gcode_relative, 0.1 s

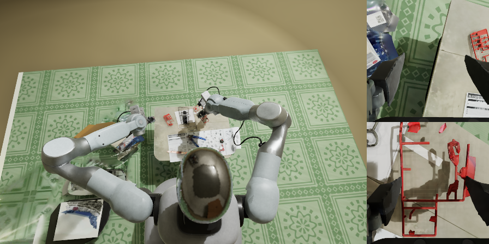R 582 -64 42, 23 15 -96, 56 -83 0, 71. L 486 294 132, 41 2 -91, 27 -96 10, 68. Camera -6 44 1340, 37 2 -93, 2 -100 -1

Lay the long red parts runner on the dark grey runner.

T1 G91 G1 X-0.3 Y2.2 Z0.4 A0.1 B0.0 C-0.1 S59.8
T2 G91 G1 X0.0 Y0.0 Z0.0 A0.0 B0.0 C0.0 S68.5
